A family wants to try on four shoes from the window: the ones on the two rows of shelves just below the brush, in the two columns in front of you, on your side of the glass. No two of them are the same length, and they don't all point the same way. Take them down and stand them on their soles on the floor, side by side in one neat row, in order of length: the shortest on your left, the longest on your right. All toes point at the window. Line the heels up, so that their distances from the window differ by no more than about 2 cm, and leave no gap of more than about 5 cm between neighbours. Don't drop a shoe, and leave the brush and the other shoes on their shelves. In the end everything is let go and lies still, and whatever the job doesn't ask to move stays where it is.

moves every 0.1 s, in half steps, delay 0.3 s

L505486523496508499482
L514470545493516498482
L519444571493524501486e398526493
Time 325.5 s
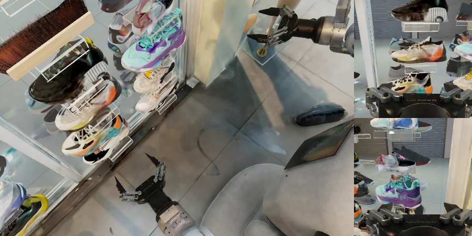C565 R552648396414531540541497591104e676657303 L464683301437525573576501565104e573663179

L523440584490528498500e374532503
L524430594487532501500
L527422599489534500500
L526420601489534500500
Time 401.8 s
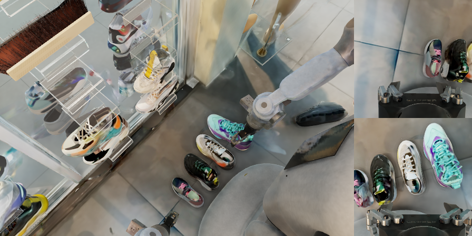C565 R566770346493599491581511558103e637637379 L495771266519595526547468582075e478633184

done
